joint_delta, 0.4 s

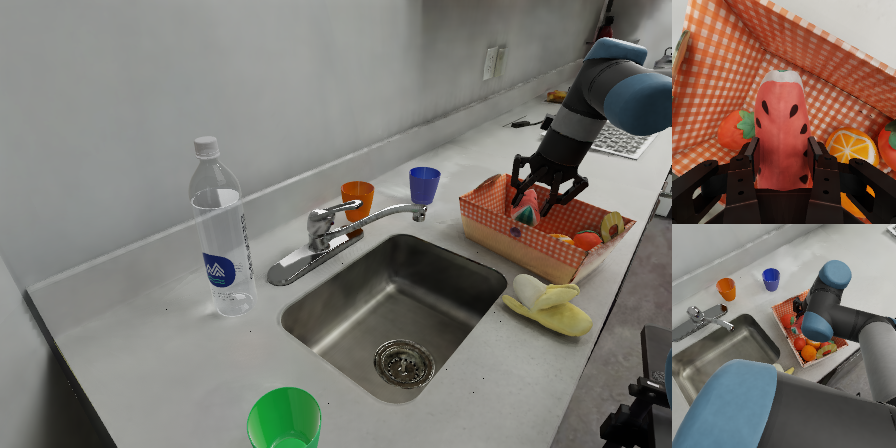R joints -235 -79 120 -135 -78 18, 434 -303 96, 21 6 -98, -93 -28 -22, 39. Camera 250 454 457, 59 -62 -51, -73 -68 -1

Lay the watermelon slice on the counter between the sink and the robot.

R494466482548501495461
